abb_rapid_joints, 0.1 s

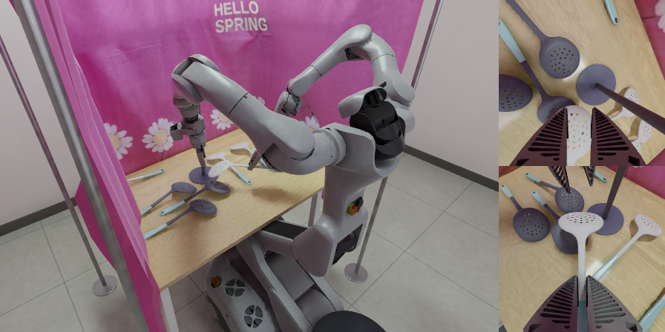R joints 43 -37 -141 -124 124 -24 -20, 472 -31 122, 30 32 -90, 73 -68 1, 15. L joints -41 21 155 -80 131 14 43, 607 126 154, 14 -22 -96, 81 -53 24, 42. Camera -391 696 897, 63 -53 -57, -64 -77 0
T_ROB_R: MoveAbsJ [42.7,-37.3,-141.3,-124.1,124.3,-24.1,-19.5], vmax, fine, tool0;
T_ROB_R: g_MoveTo 14.5;
T_ROB_L: MoveAbsJ [-41.3,20.7,155.3,-79.6,130.6,13.8,43.3], vmax, fine, tool0;
T_ROB_L: g_MoveTo 42.3;

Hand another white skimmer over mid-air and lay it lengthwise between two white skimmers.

T_ROB_R: g_MoveTo 0.0;
T_ROB_L: MoveAbsJ [-40.9,21.8,157.5,-80.2,132.5,11.5,38.5], vmax, fine, tool0;
T_ROB_L: g_MoveTo 43.9;
